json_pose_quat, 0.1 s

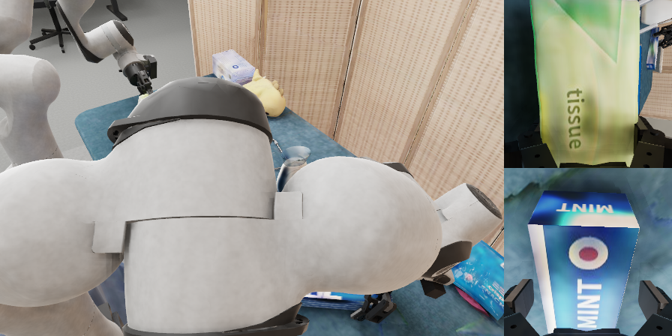R 511 -403 22, -36 24 -90, -56 -83 0, 85. L 371 517 58, 7 -90 -43, 3 -43 90, 56. Camera 140 -627 698, 37 66 -65, 87 -49 0
{"right": {"position": [0.511, -0.403, 0.022], "rotation": [0.063, -0.933, 0.284, 0.211], "gripper": 0.085}, "left": {"position": [0.371, 0.517, 0.058], "rotation": [0.535, 0.844, 0.032, 0.023], "gripper": 0.056}}

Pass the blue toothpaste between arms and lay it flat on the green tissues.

{"right": {"position": [0.511, -0.399, 0.019], "rotation": [0.063, -0.932, 0.297, 0.198], "gripper": 0.081}, "left": {"position": [0.371, 0.516, 0.058], "gripper": 0.023}}
